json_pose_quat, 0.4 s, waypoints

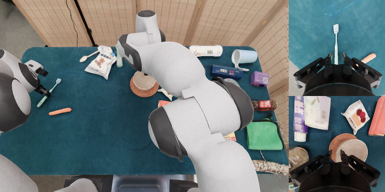R 624 12 58, -19 -2 -98, -98 -7 19, 30. L 460 535 39, -1 1 -100, -42 -91 0, 36. Camera 161 -11 861, 36 2 -93, 7 -100 0
{"right": {"position": [0.624, 0.012, 0.058], "rotation": [0.071, 0.727, -0.680, -0.061], "gripper": 0.030}, "left": {"position": [0.460, 0.535, 0.039], "rotation": [0.003, -0.976, 0.216, 0.008], "gripper": 0.036}}

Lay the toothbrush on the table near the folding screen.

{"right": {"position": [0.609, -0.015, 0.122], "rotation": [0.065, 0.781, -0.621, -0.014], "gripper": 0.071}, "left": {"position": [0.462, 0.538, 0.022], "rotation": [-0.002, -0.977, 0.213, 0.000]}}
